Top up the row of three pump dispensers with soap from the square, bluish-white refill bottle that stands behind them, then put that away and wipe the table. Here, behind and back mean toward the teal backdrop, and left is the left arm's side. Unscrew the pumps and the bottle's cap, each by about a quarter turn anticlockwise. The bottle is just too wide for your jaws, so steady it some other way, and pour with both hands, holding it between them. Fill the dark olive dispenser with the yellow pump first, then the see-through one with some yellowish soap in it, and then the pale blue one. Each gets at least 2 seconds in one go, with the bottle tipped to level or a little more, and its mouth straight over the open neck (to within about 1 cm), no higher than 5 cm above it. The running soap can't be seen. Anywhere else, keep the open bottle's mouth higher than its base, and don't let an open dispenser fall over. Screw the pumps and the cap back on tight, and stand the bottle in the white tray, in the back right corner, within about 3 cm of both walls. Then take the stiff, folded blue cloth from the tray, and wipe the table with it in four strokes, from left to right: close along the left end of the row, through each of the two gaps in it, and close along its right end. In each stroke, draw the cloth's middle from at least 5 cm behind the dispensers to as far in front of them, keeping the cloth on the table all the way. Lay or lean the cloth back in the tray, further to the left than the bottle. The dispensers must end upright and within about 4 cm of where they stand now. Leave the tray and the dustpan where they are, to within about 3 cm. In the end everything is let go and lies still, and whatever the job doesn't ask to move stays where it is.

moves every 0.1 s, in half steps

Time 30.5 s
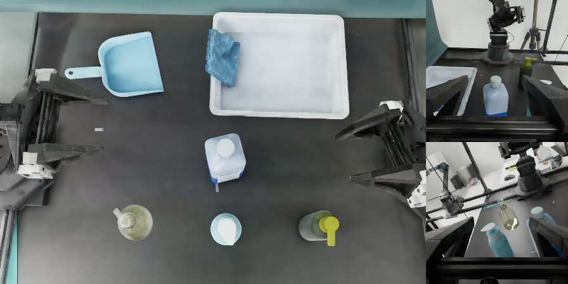C575 R544630280401500487488534593065 L463628290600499498498495400065

R497528487504498499500 L522500492502502509500
R497554474510496497500 L544500485505506519500
R497554474507496496500 L543490483504506515500
R502542470503498497500 L549486475505508516500
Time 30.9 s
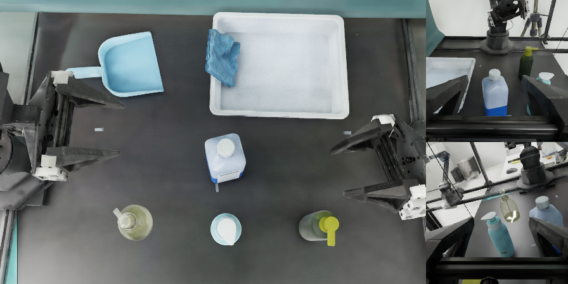C575 R543638276401502484486529595065 L469631289599510497497497400065

R503538466 L558486470506510521500
R508536462500500497500 L571486463506514523500
R510534468503504495500 L575488459507516525500
R509530480503506495500 L569488461508516519500
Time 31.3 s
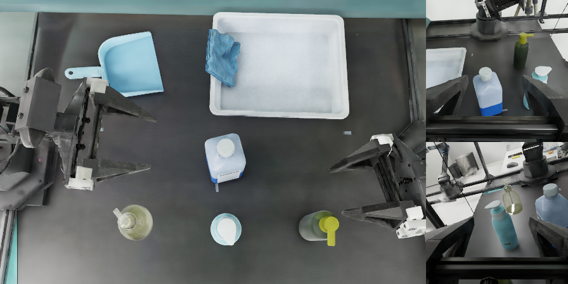C575 R545644269401504484486527595065 L480633284596528491491501400065

R514534479504506489500 L568490460507516518495
R518538478507506486500 L570492459504518520495
R518536478507506486500 L564488461501518517500
R522540477510506484500 L566488461500518516500
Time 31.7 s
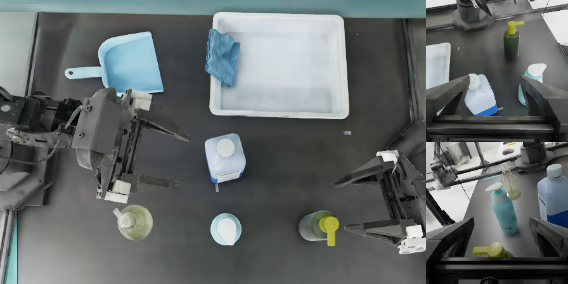C575 R548651265402514488491524597065 L491636278589542483479504402060

R528546477513506481500 L571490463500518516500
R528542474513506481500 L567490466501518514500
R527542476515506483500 L568492470502518512500
R528544477517506483500 L572492472502520512500
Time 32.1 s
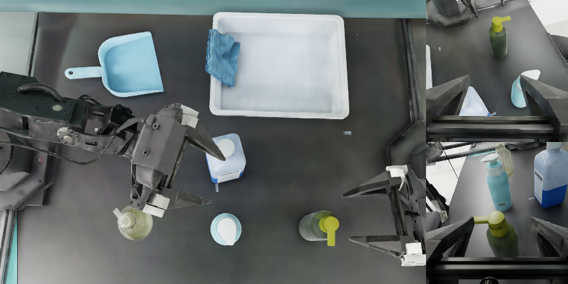C575 R554660261404527493497515599065 L503640272580554474467502406060

R529544479519506482500 L571492473502520512500
R523544481517508486500 L572494477501522507494
R517548483515510490500 L573496479499524506494
R513546484514510491500 L573496482498522507500
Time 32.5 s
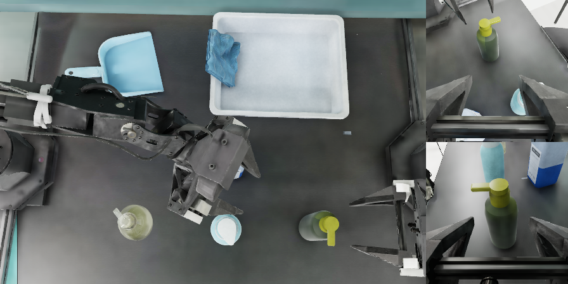C575 R558670258407536501503504600065 L516646267570562464454500411055

R502548490511508494500 L574496483498524504500
R492550496506510495500 L574498486498526501500
R486550501505510496500 L572498487497526500500
R487532503503506497500 L569502490496526495495
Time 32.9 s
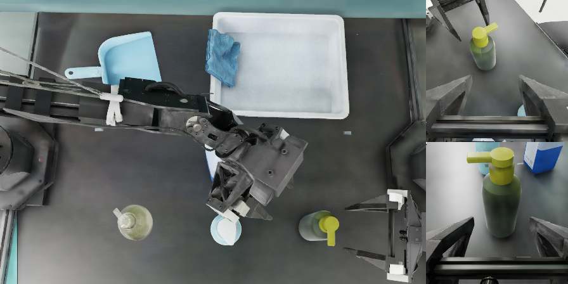C575 R558679258408539508508499600065 L528653265559566453440497420054

R491510502 L568504491496526493495
R494498499 L562500491495524491500
R494496499 L543486493496516493500
R494496499 L535480495495512491500
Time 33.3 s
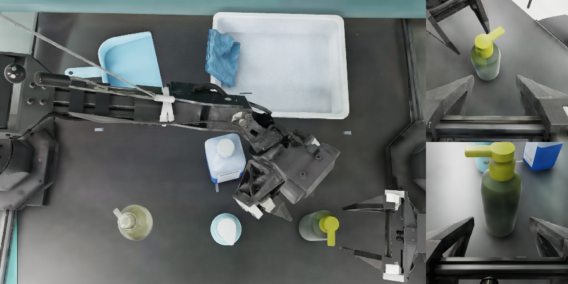C575 R558680258409540509508498600065 L537661264552565445430495428050

R494496499 L532478492496514488500
R497496500 L529478494496512488500
L523474494497510490500
L522464495497508490500
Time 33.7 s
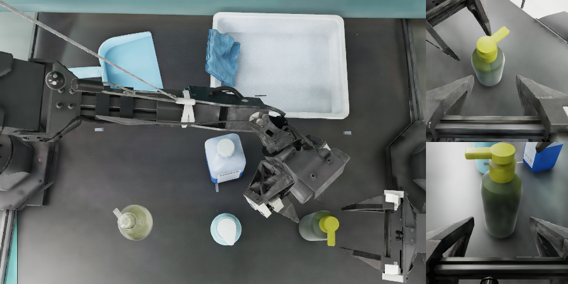C575 R557680258408539509509498600065 L541666263548564441426494433050

L518462493498506488500
L517460496497506487500
L516458497496504488500
L516458497497506490500
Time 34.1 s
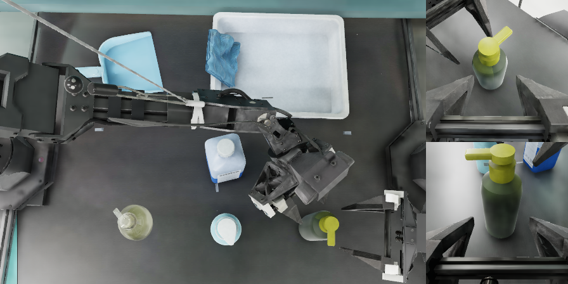C575 R557679258408539509509498600065 L543669263547564439423494436050

L516458497498506488500
L512452498498504488500
L507448496498502488500
L506446498497500490500
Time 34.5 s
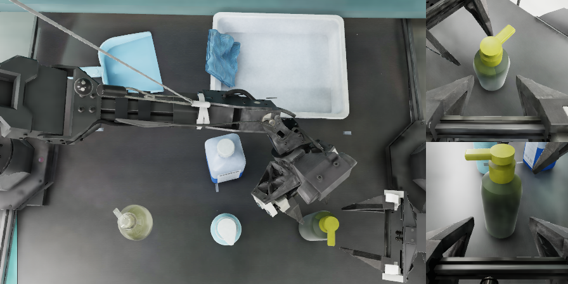C575 R557679258408539509509499600065 L544670262546563438422495438050

L506446498497500490500
L505446496498500488500
L507444499498500488500
L503448497498500491500
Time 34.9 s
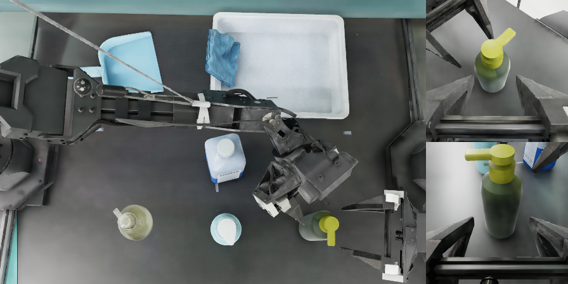C575 R557679258408539509509499600065 L544669262546562437422495438050

L503454500499500493500
L502464499499500493500
L501478502
L500490503
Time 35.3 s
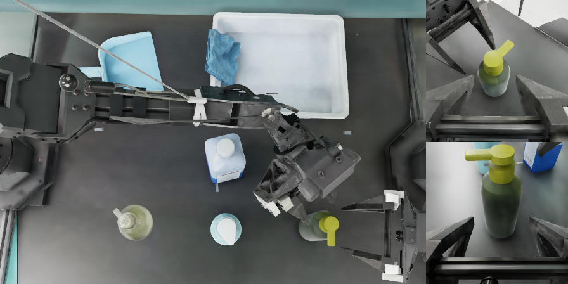C575 R557679258408539509509499600065 L545664262548561437422497438050

hold
hold
hold
L497506500
L497506500
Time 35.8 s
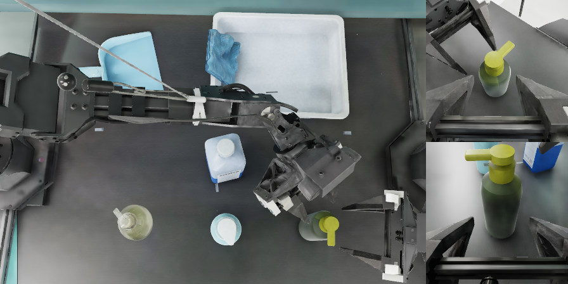C575 R557679258408539509509499600065 L545663262549560437422498437050

L498504501
hold
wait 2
R484508503 L511508486
R471514503 L522512479
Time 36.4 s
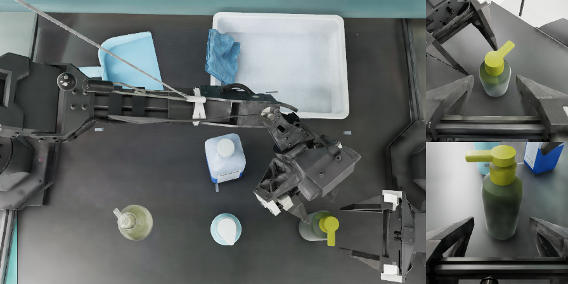C575 R556680258408539509509499600065 L546663262549560437422498437050

R469516507 L525516474
R474516503 L522530469
R477514501 L517536468
R480512501 L517536473
